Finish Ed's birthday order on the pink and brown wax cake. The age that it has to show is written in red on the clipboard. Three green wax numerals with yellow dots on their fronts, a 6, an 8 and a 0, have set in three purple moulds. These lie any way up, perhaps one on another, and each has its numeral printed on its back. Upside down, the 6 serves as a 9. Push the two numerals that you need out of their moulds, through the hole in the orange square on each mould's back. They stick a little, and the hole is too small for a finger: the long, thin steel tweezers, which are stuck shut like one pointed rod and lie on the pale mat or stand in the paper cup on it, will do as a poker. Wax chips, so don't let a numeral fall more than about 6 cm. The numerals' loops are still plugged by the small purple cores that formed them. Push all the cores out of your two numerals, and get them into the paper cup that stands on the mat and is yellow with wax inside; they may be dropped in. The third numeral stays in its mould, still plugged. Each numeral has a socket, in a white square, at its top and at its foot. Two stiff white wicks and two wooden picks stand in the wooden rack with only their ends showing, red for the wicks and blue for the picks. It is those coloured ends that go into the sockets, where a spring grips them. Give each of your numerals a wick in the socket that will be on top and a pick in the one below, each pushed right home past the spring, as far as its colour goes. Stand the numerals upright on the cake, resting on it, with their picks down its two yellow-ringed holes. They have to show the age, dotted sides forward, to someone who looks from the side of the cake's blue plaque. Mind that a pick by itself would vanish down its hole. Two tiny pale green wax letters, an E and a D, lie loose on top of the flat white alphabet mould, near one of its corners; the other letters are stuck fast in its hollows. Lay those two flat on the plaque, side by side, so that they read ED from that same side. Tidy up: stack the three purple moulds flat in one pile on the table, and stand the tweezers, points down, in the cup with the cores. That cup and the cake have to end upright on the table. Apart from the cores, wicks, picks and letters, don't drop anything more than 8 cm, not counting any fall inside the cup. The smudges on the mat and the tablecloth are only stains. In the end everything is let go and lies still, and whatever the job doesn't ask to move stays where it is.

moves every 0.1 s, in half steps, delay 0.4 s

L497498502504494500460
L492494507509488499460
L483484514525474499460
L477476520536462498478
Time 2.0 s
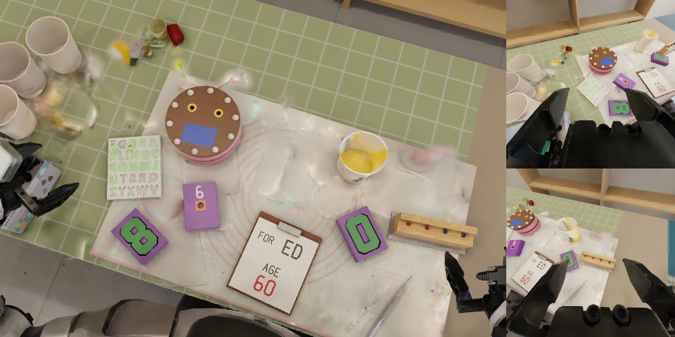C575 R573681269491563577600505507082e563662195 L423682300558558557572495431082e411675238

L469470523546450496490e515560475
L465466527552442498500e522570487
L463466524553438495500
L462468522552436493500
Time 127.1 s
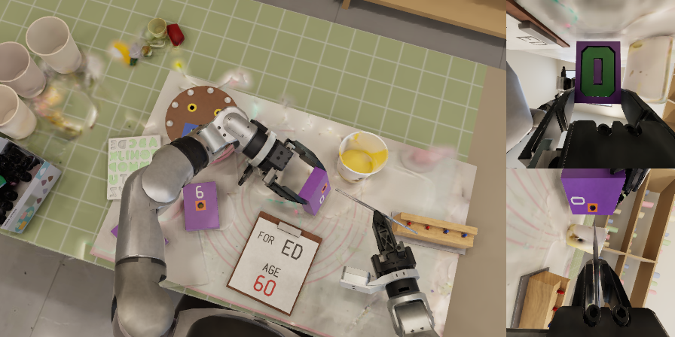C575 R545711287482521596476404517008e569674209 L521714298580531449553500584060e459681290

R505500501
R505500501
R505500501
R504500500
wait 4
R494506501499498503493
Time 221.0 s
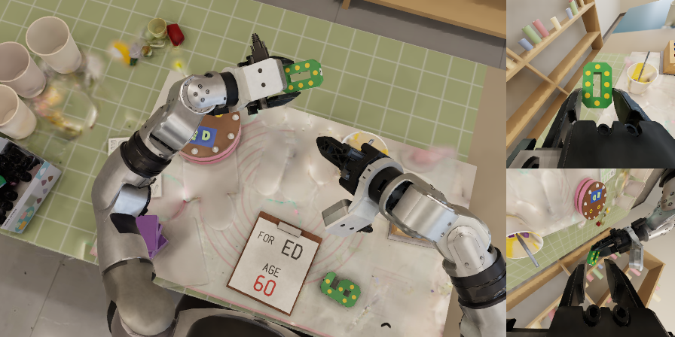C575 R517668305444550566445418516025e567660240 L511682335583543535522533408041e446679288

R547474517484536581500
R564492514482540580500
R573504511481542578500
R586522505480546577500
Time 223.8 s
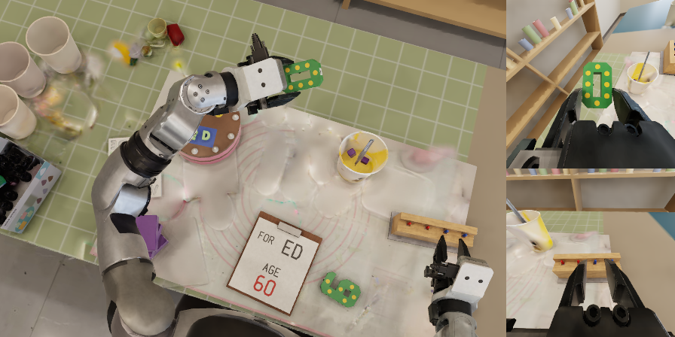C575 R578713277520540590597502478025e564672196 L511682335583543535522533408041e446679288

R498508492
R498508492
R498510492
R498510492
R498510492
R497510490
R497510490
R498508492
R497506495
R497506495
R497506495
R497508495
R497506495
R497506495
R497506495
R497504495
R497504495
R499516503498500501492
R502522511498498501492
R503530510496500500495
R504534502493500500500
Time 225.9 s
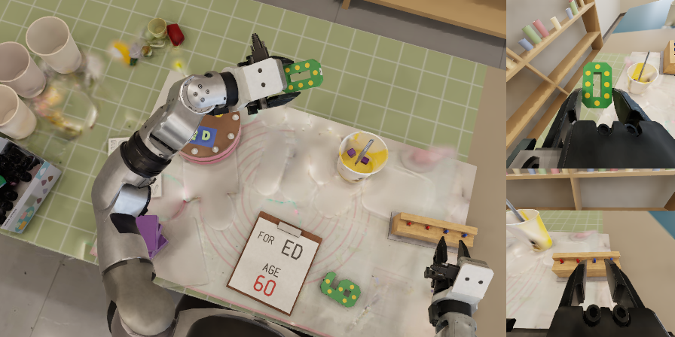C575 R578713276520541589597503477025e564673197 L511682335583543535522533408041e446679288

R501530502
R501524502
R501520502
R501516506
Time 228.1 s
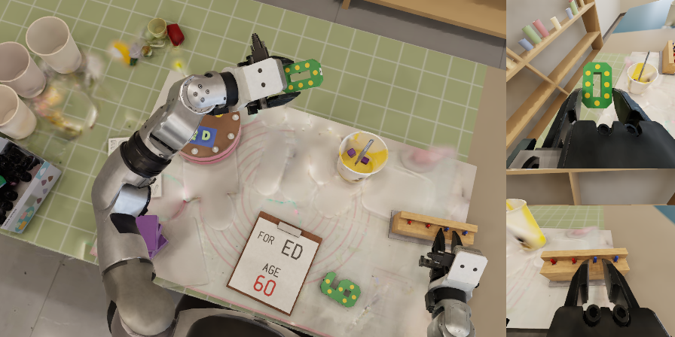C575 R579720281519542589597503477019e564680200 L511682335583543535522533408041e446679288

R500500500500500500492
hold
hold
hold
R500494500
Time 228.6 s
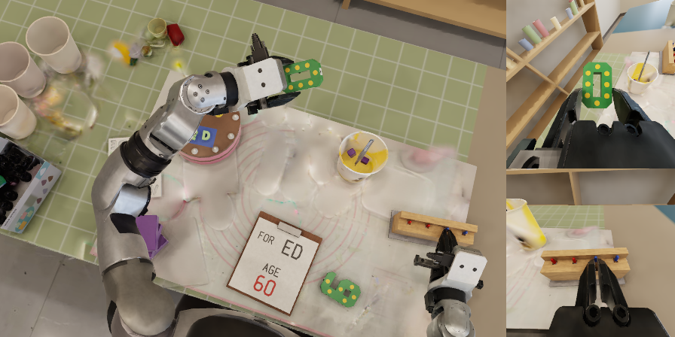C575 R579720281519542589597503477003e564679200 L511682335583543535522533408041e446679288

R500488500
R501470502
R502454503
R502442503
R501438506
R502444508
R502452508505500501497
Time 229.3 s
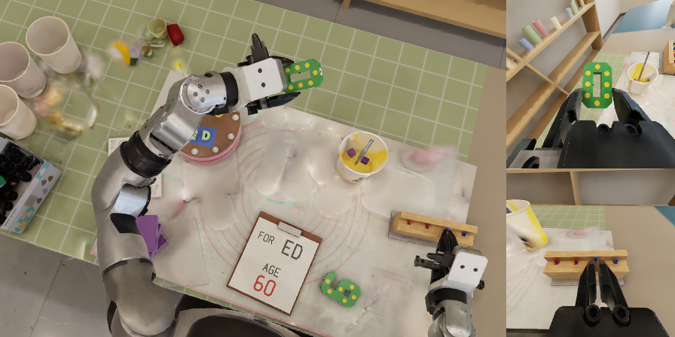C575 R578717281519543588598502478004e565676200 L511682335583543535522533408041e446679288

R502454508
R502450508
R490460503504476507497
R480474498501452513497
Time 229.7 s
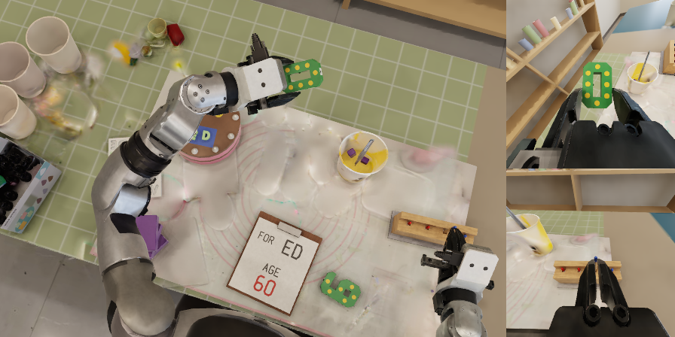C575 R578709280519543588598502478004e565668199 L511682335583543535522533408041e446679288

R478488490498434513497
R476498482495426512497
R476518467489422504497
R477540453480420498497
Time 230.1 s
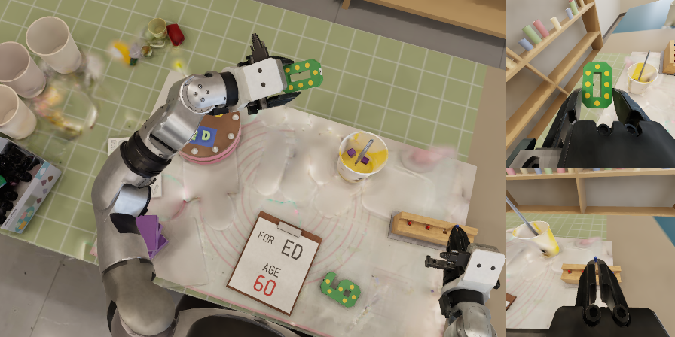C575 R576704280505544590599507491003e565664200 L511682335583543535522533408041e446679288

R486564436466426485498
R493580423454432476498
R506586423438454462498
R514580432432474451498
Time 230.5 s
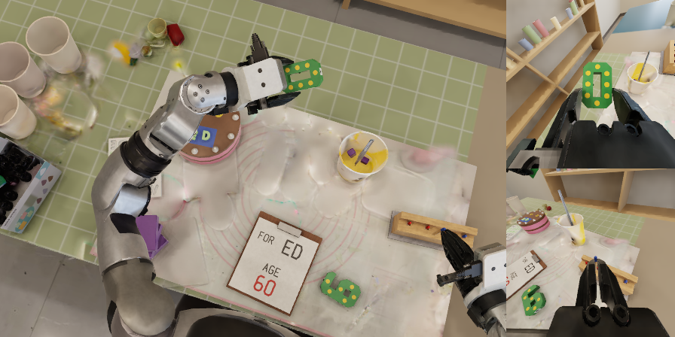C575 R570704277461546580592510539003e567664203 L511682335583543535522533408041e446679288

R514558453434500450498
R509534476444518451500
R503516489457530458500
R500506493465534463500
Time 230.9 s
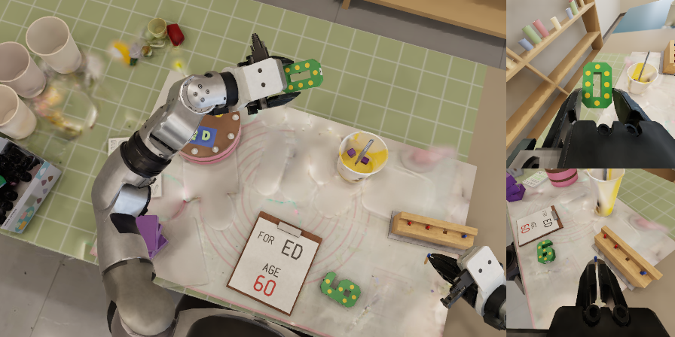C575 R568717266452575545576510564000e568665209 L511682335583543535522533408041e446679288

R500500500500500500500
R500500500500500500500
R508494507
R506484518504504491500
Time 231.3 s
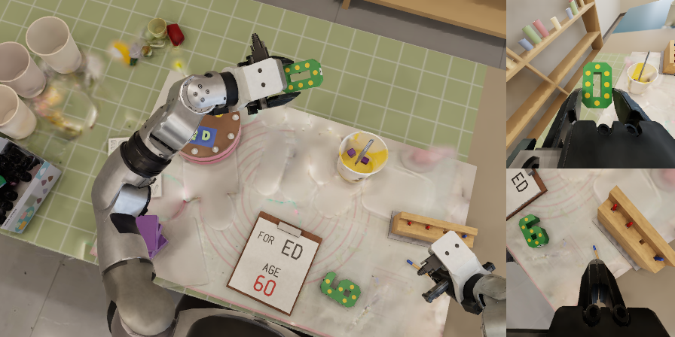C575 R567721265478594526585505553000e569660212 L511682335583543535522533408041e446679288

R505496504
R505496504
R506494506
R504494507
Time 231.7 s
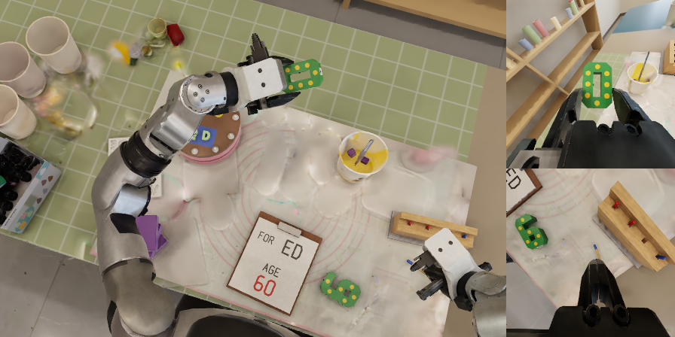C575 R567721265477594526584505554000e569660212 L511682335583543535522533408041e446679288

R504494507
R504494507
R506494506504498500531
R506496506505494501531
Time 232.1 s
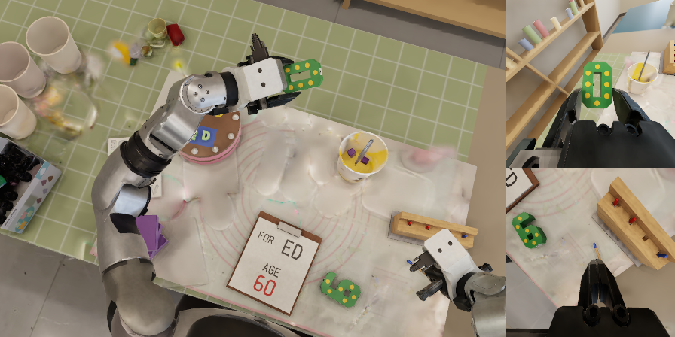C575 R567721265478594526584505554000e569660212 L511682335583543535522533408041e446679288

R510500506509484504522
R517504506514476504505
R517510502515472505500
R517510502515470505500
R517508502515472505500
R516508500512474505500
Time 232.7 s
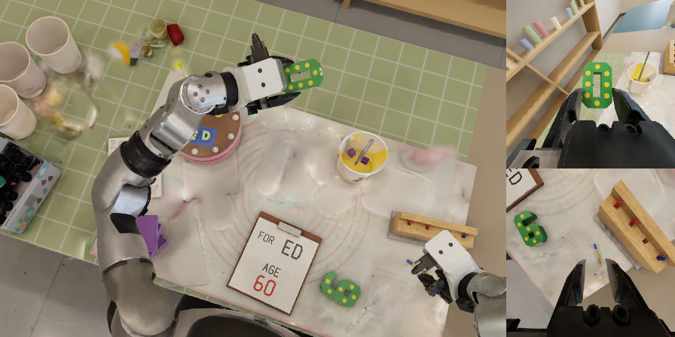C575 R568722265473592527579505561030e569661212 L511682335583543535522533408042e446679288

R517506502512476505500
R514504501508482502500
R512500500507490500500
R508498502
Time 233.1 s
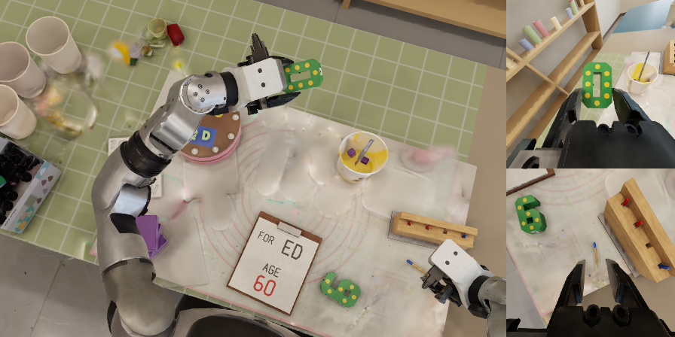C575 R569724264464589529567503574030e569666211 L511682335583543535522533408042e446679288

R505496504
R505496504
R505496504
R505496504
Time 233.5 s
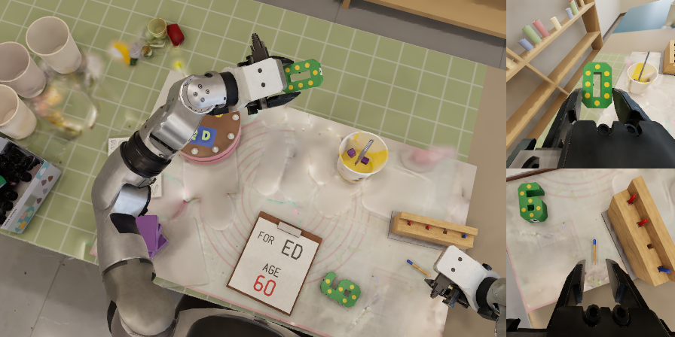C575 R571725264461587529560501580030e569669211 L511682335583543535522533408042e446679288

R505496504
R505496504
R505496504
R505496504
R503496505
R500496504
R499498503
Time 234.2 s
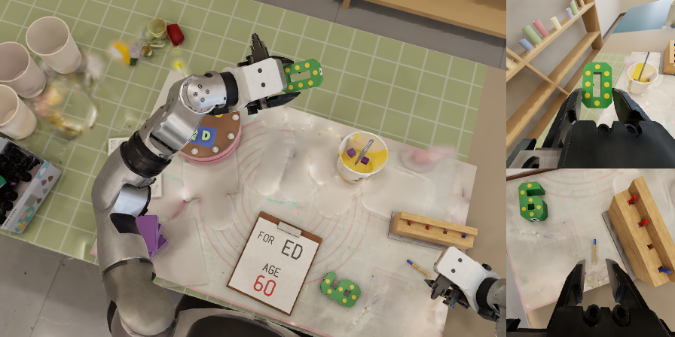C575 R571725264461587529560501580030e569669211 L511682335583543535522533408042e446679288

hold
hold
hold
R499504503
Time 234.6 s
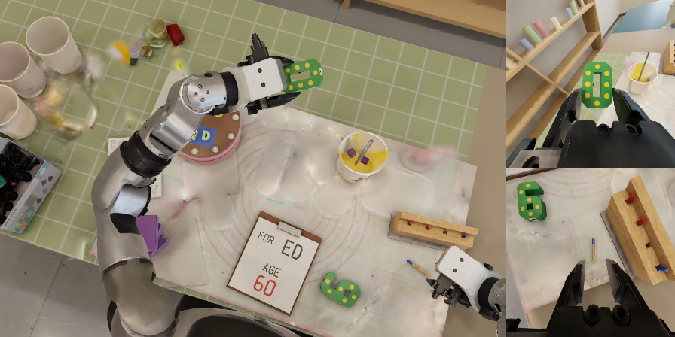C575 R571725264460587530561500580030e569670212 L511682335583543535522533408042e446679288

R498510504
R498510504
R500514500
R500516500
R500514500
R501512502
R501514502
R499518503
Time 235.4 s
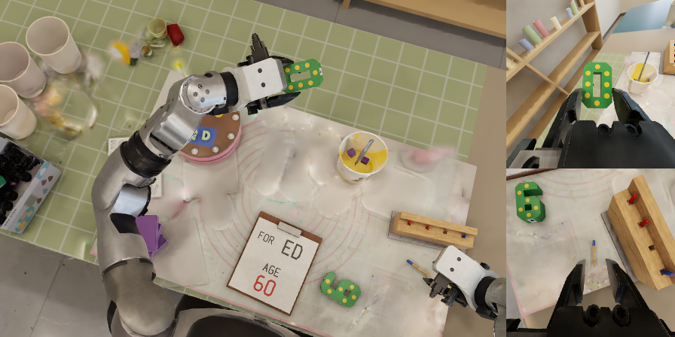C575 R570727264460587530561501580030e569671212 L511682335583543535522533408042e446679288

R500516500
R502512499
R503508501
R503508501
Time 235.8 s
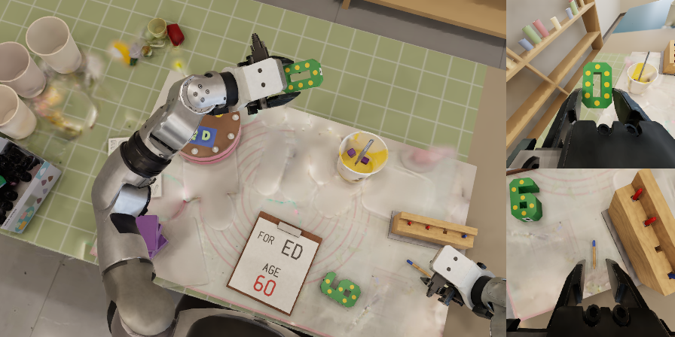C575 R570729265460587530561501580030e569673212 L511682335583543535522533408042e446679288

R501508502
R502510499
R500510500
R502510499
